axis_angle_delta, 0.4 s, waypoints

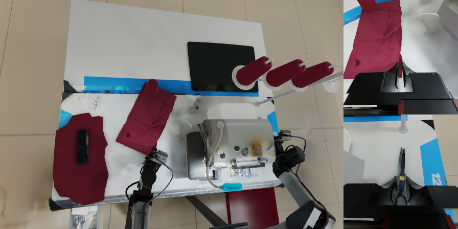R 491 -508 20, 89 -4 -46, -4 -100 0, 25. L 433 121 24, 85 -35 -40, -42 -90 -10, 9. Camera 447 202 852, 19 -20 -96, -4 -98 20

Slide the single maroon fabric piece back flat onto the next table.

right position: 0.3 0.9 -1.2; rotation: 0.41 0.40 0.82 1.9; gripper: 4.8
left position: 0.9 0.3 1.0; rotation: -0.10 -0.99 -0.06 2.0; gripper: 0.0
